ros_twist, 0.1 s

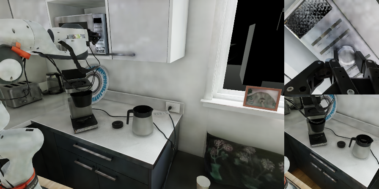R 666 -7 652, 100 -9 0, 7 72 69, 35. Camera -294 -694 649, 87 33 -35, 35 -94 -2

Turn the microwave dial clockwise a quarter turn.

twist: {linear: {x: 0.000, y: 0.000, z: 0.000}, angular: {x: 0.00, y: 0.00, z: 0.00}}
gripper: {position: 0.062}
